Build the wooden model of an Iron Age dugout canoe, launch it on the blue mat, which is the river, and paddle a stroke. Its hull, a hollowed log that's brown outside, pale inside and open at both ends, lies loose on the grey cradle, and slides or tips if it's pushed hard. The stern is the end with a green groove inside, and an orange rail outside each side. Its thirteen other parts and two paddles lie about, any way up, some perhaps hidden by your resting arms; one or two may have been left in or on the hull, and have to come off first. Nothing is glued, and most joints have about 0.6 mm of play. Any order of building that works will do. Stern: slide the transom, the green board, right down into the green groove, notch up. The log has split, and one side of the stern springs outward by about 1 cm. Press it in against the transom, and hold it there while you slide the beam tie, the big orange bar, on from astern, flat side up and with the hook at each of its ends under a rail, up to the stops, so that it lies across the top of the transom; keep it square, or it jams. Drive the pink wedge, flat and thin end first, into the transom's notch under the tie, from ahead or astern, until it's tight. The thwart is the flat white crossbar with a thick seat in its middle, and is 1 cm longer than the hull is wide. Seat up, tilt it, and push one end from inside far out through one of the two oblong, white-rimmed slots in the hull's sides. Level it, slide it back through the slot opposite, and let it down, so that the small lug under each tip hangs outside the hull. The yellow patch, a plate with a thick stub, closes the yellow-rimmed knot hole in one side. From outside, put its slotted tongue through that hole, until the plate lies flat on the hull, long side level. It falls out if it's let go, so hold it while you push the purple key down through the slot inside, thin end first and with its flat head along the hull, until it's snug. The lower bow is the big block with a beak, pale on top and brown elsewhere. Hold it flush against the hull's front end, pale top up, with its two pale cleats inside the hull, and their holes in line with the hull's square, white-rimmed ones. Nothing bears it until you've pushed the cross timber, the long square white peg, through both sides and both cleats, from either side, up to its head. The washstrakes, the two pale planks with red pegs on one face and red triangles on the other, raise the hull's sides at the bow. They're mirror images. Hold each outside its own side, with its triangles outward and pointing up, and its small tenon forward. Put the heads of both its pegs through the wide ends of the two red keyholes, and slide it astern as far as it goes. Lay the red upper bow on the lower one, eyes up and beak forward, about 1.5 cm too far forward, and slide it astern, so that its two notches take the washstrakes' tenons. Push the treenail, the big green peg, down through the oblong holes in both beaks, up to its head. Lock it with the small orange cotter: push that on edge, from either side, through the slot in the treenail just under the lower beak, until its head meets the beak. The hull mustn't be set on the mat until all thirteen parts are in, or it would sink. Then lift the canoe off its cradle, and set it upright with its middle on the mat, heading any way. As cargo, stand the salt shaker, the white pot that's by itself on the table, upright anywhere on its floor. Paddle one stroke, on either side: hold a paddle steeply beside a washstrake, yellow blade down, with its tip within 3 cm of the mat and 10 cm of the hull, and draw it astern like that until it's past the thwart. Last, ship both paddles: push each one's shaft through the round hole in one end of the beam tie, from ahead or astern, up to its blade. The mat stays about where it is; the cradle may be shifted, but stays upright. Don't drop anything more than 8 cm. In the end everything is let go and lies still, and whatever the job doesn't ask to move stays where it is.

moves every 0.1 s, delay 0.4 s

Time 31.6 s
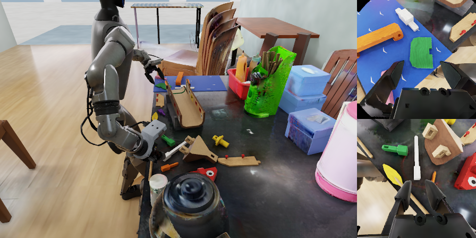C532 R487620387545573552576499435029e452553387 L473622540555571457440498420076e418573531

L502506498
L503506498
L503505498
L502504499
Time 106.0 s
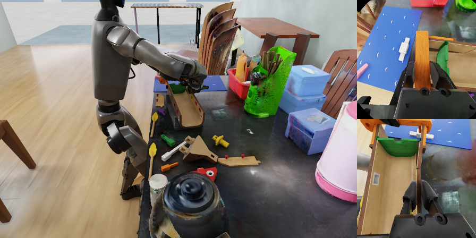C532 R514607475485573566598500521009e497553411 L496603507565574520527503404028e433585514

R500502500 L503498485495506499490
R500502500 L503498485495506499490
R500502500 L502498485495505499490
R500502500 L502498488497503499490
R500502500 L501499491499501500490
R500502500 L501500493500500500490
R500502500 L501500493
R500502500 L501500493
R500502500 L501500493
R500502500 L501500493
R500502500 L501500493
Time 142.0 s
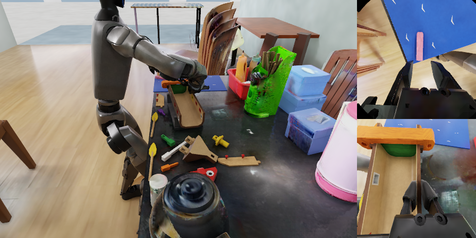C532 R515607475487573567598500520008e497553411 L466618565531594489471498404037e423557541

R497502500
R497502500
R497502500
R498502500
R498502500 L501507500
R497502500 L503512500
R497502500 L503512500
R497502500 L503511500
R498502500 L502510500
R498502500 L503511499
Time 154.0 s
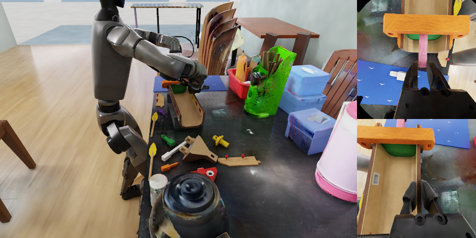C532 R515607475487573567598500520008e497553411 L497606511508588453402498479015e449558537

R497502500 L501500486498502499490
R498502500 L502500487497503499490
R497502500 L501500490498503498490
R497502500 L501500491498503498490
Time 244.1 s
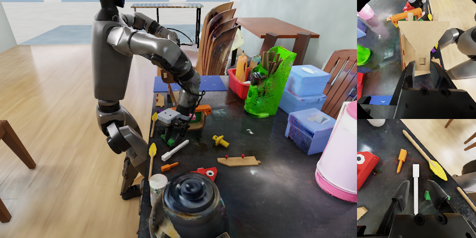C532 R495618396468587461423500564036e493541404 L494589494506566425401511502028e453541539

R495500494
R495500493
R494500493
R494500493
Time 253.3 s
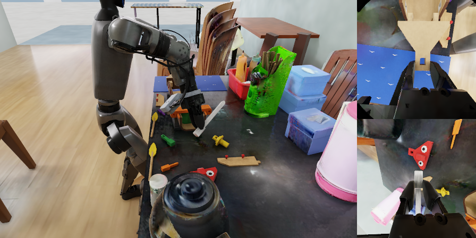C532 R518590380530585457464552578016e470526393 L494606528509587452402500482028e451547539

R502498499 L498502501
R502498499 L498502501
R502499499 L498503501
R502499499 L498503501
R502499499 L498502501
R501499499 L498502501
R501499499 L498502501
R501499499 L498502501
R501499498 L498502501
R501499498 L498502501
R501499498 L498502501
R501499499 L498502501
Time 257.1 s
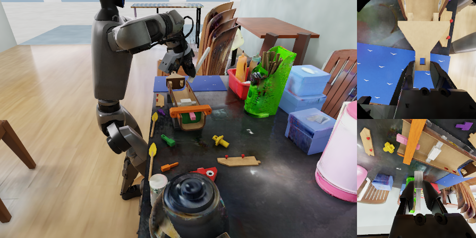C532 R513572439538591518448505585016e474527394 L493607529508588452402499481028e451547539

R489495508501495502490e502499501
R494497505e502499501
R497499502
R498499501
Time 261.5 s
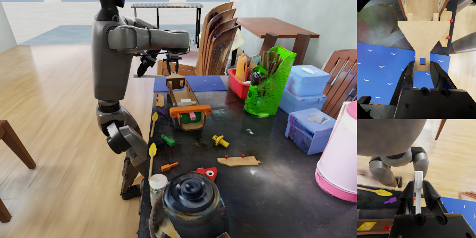C532 R454593488444582490478498598016e502544453 L493607529508588452402499481028e451547539

R499497501
R499497501
R498497501
R498497501
R498497501
R499497501
R499497502
R499497502
R499497502
R499497501
R499498501
R499498501
R500498502
R499498502
R501512503500501498490
R502524503500502496490
R505531503499503494490
R505521502500503495490
R504517502500502495490
R502516501500501496490
R502517500500500496490
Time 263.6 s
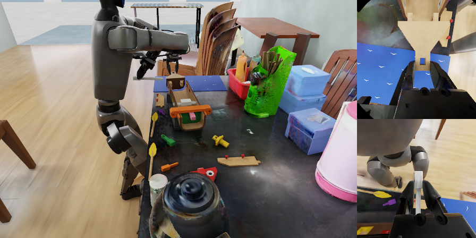C532 R453597488445583490480499598016e501546454 L493607529508588452402499481028e451547539

R502515500501500497490
R502512500
R501510500501500498490
R501509500500499498490
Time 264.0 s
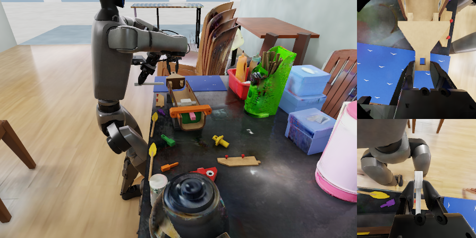C532 R454603489448585490482501598016e500549455 L493607529508588452402499481028e451547539

R500509500500499497490
R501509500
R500506500
R500503501
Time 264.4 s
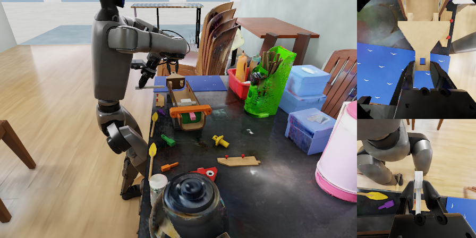C532 R455608488450586491483501599016e499551455 L493607529508588452402499481028e451547539

R500501501
hold
hold
hold
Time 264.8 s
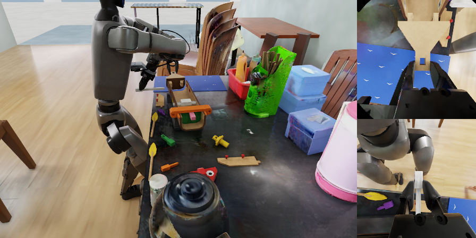C532 R455610488452587490483501599016e499552456 L493607529508588452402499481028e451547539

L501500497
L502500493
L502500490
L503499490
L503499492
L503499494501499499490
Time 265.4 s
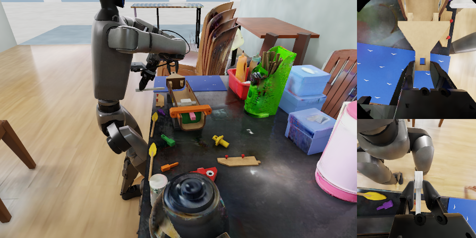C532 R455610488452587491483501599016e499552456 L493607528508588452402499481028e451547539

L503499493
L503498493
L502498496
L502498499
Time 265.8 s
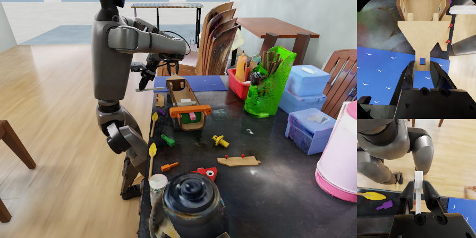C532 R455610488452587491483501598016e499552456 L494607525508587452402498481028e451547539

L501498501
L502498501
L502498500
L502498501
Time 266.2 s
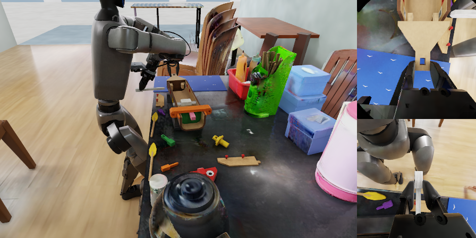C532 R455610488452587491483501598016e499552456 L494607523508587452402499480028e451546539

L502498500
L502498500
L502498500
L502498500
L502498500
L502498500
L502498500
L502498500
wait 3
L501499499500501499490
hold
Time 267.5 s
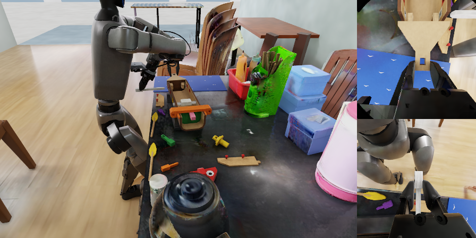C532 R455610488452587491483501598016e499552456 L494607523509588453402499480028e451546540

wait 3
L500499498
L501499497
L501500496
L501500497
L501500495
L501500495
L501500495
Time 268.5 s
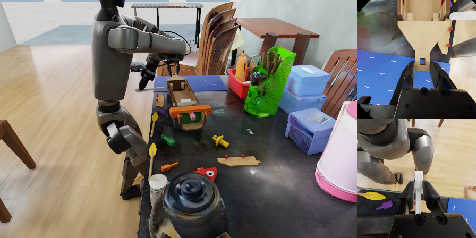C532 R455610488452587491483501598016e499552456 L494607522509587452402500481028e451546540

L501501494
L501501493
L501500492499500500490
L501500495
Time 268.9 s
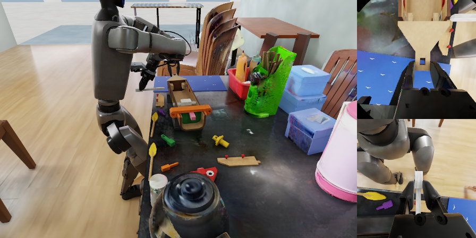C532 R455610488452587491483501598016e499552456 L495607521509588453402500481028e452545540

L500500497
hold
L500500498
hold
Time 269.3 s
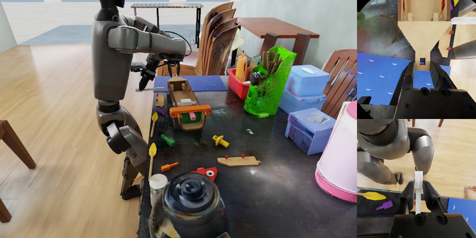C532 R455610488452587491483501598016e499552456 L495607519509588453402500481028e452545539

hold
hold
hold
L500500498
hold
hold
L500500498
L500500498
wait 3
R503501500
R506501500500499499490
R509501501
R511502501
R508501501
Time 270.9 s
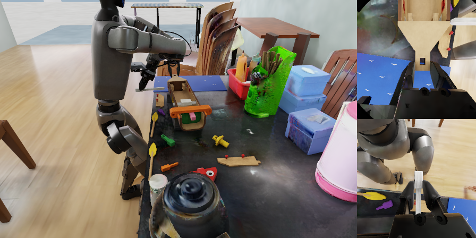C532 R455610488452587491482501598016e499552456 L495607519509587452402500481028e452545539

R505500501
R503500500
R503500500
R505500501
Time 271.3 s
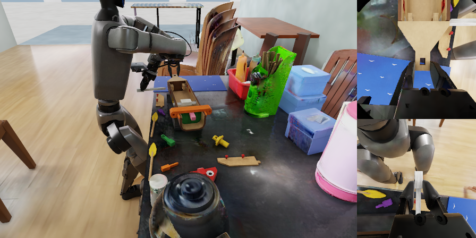C532 R456610489452587490481501598016e499552455 L495607519509587452402500481028e452545539

R506500501
R507500502
R507500502
R507500502
R507500501
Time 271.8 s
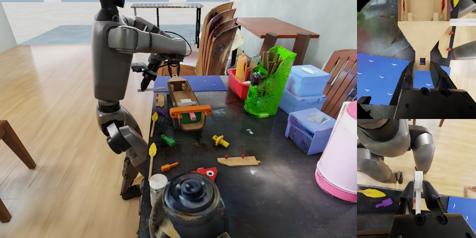C532 R457611489452587490481501598016e499552455 L495607519509587452402500481028e452545539

R509500502501501498490
R510500503501501497490
R510500503501501497490
R509500503
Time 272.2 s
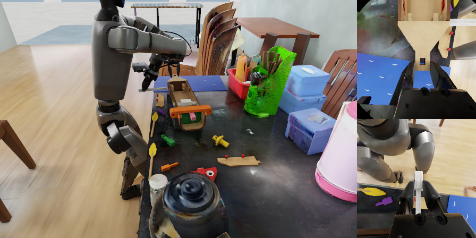C532 R458611489452587490481501598016e499551455 L495607519509587452402500481028e452545539

R509500502
R506500502
R503500501500501500490
R503500502
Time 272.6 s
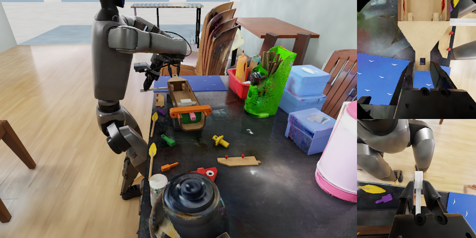C532 R460611489454588491481501598016e499551454 L495607519509587452402500481028e452545539

R503500502
R503500502
R503500502
R503500502
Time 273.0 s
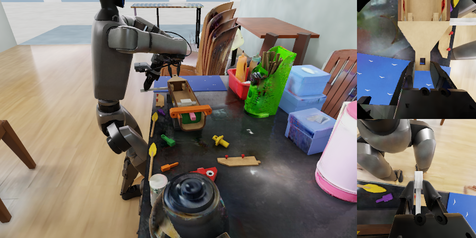C532 R460611489453588490480501598016e500551454 L495607519509587452402500481028e452545539

R503500502
R503500502
R504500502
R503500502
R503500502
R503500502
R503500502
R503500502
R503500502
R503500502
R503500502
R502500501501502499490
R502499501501502498490
R505499501
R507500501
R507499501
R506499500500499499490
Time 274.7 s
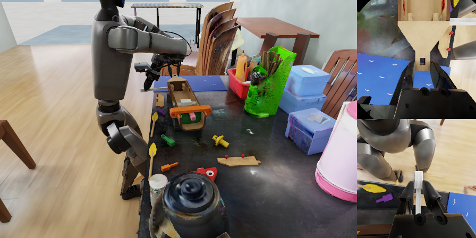C532 R460611489453588490481501598016e500551454 L495607519509587452402500481028e452545539

R506499500
R507499500
R508499501
R506499500
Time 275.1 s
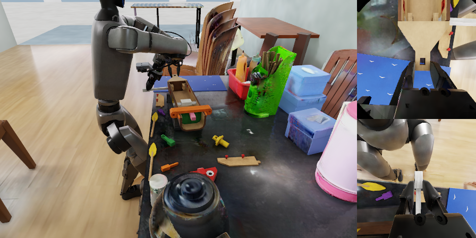C532 R463611490454589492484500599016e500551454 L495607519509587452402500481028e452545539

R507499501
R510499501
R512499502
R510500502
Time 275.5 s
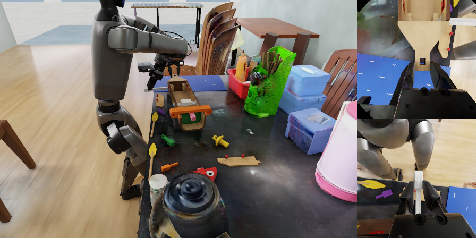C532 R464611490454589492483500599016e500550453 L495607519509587452402500481028e452545539

R509500502
R510500502
R512499502
R510499502
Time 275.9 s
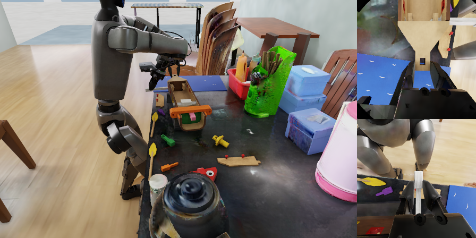C532 R466611490454588491482501598016e500550453 L495607519509587452402500481028e452545539

R509499502
R509500502
R511500502
R509500502
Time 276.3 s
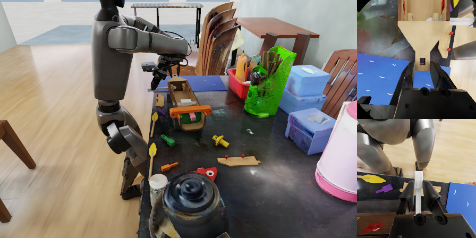C532 R469611490454588491482501598016e500550453 L495607519509587452402500481028e452545539

R509499501
R509499501
R510499502
R508499502
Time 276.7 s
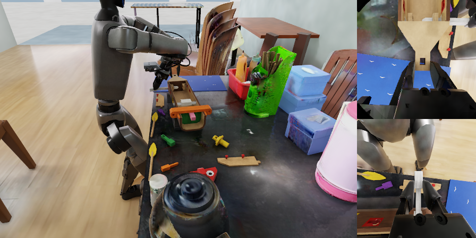C532 R471611491454588491482501598016e500551453 L495607519509587452402500481028e452545539

R508500501
R509499501
R510499502
R508500502
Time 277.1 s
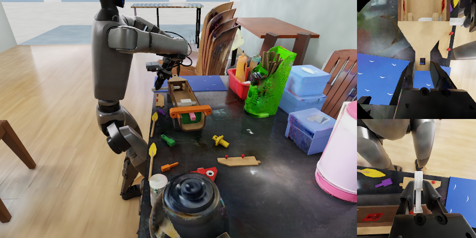C532 R474611491454588491482501598016e500551453 L495607519509587452402500481028e452545539

R508500502
R509499502
R509499502
R504499501500500501490
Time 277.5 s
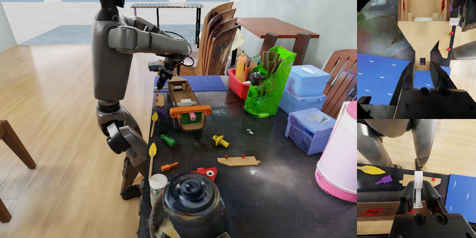C532 R476611492454588491482500598016e500551453 L495607519509587452402500481028e452545539

R500499500500500501490
hold
hold
hold
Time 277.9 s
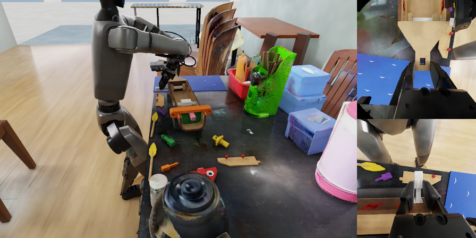C532 R478611492454589491482501598016e500551453 L495607519509587452402500481028e452545539

hold
R500499500500500501514
R500500500500500501514
R500499500500500501512
R498499499
R497499499
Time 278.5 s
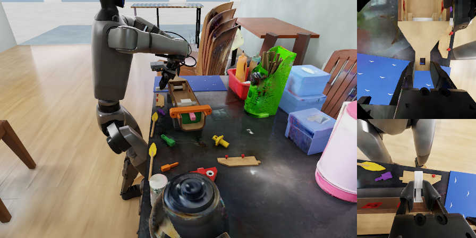C532 R478611492454588491482501598016e500551453 L495607519509587452402500481028e452545539

R497499499
R497499500
R502489501
R507479501
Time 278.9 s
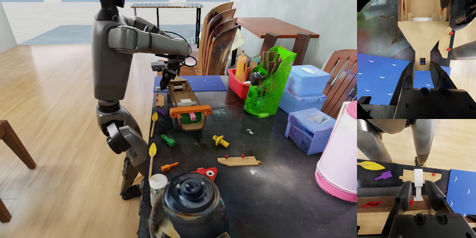C532 R479611492454589492484501599029e500551453 L495607519509587452402500481028e452545539

R504475502500505505500
R498478502500512508500
R493483501500517511472
R492485500500518511472
R491488500500519512485
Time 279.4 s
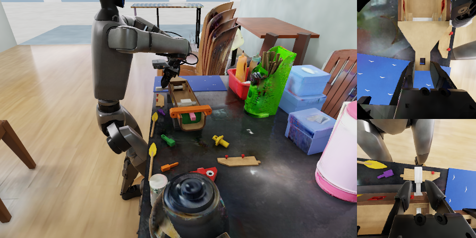C532 R481607493454588492484501599029e501549452 L495607519509587452402500481028e452545539

R490490499500519512500
R490491499500518512500
R491491500500518512500
R491492500500518512500
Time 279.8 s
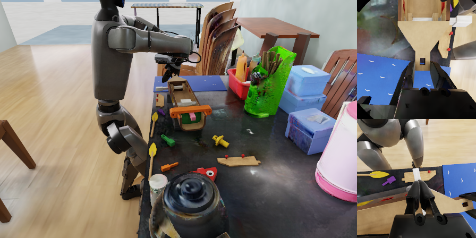C532 R481602492445583502505501600000e503547447 L495607519509587452402500481028e452545539

R491493499500519512500
R491494499500519512500
R491494499500518512500
R491494499500518511500
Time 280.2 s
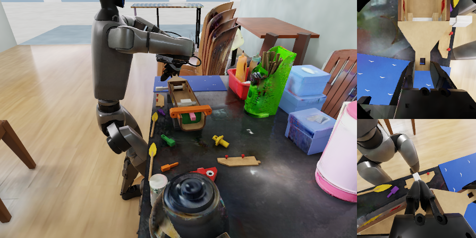C532 R480600492437576516529504596000e504548440 L495607519509587452402500481028e452545539

R492494499501518511500
R491495498501518512500
R491496499501518512500
R491496499501518512500e497501484
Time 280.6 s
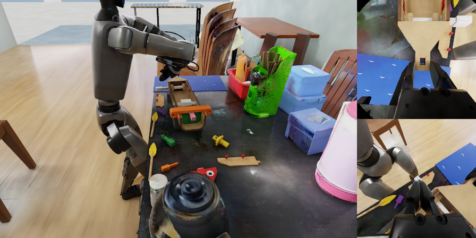C532 R478599491434569531550510586000e504548434 L495607519509587452402500481028e452545539

R492496499501518511500
R491498498500518512500
R490499497500519512500
R490499498500519512500
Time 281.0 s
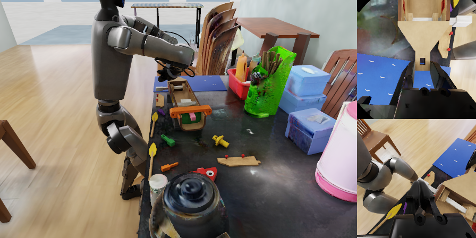C532 R477599490436561546568517571000e503550427 L495607519509587452402500481028e452545539

R491498498501519512500
R491497499502518512500
R492497499502518511500
R491498500502518511500
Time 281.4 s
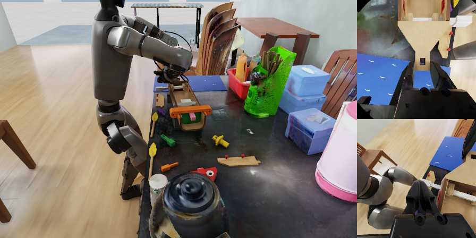C532 R476599489443555561581526553000e502550421 L495607519509587452402500481028e452545539

R492499500502519512500
R492499500502519512500
R492499500502519512500
R492500500502519511500
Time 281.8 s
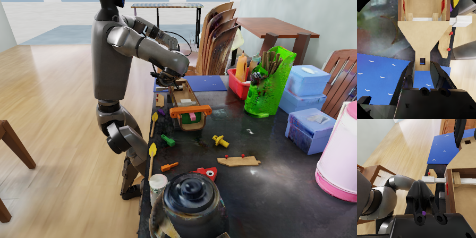C532 R475600487453550573587536532000e499553415 L495607519509587452402500481028e452545539

R491502499501519511500
R491503499502519511500
R490504499502519512500
R490505501502519512500
